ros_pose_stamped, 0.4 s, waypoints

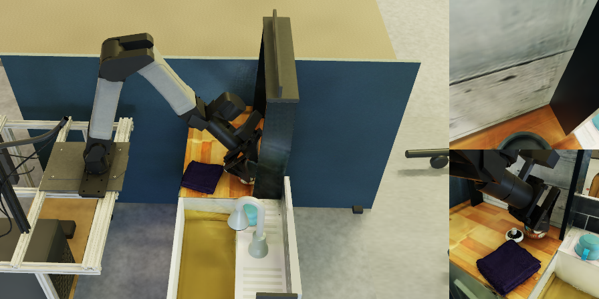R 429 5 127, 74 -32 -59, -39 -92 2, 62. Camera 379 -948 1184, -2 70 -71, 100 3 0
pose: {position: {x: 0.4289, y: 0.0052, z: 0.1273}, orientation: {x: 0.876, y: -0.171, z: 0.440, w: 0.097}}
gripper: {position: 0.0618}

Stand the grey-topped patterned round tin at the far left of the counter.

pose: {position: {x: 0.4357, y: 0.0063, z: 0.1712}, orientation: {x: 0.870, y: -0.177, z: 0.452, w: 0.089}}
gripper: {position: 0.0534}
